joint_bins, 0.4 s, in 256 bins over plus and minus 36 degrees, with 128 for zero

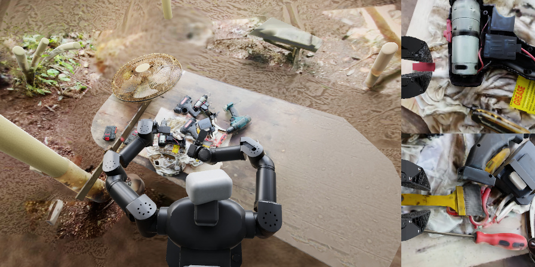R joints -88 -8 111 -95 -158 -29 -75, 465 37 16, 31 -14 -94, -41 -91 0, 33. L joints -71 50 -80 -79 -15 33 -81, 533 371 13, 0 10 -99, -100 -3 0, 14. Camera -103 11 1341, 48 2 -88, 3 -100 -1

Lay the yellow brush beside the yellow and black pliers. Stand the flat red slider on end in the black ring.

127 125 129 122 130 124 127 52 126 128 128 128 128 127 124 24
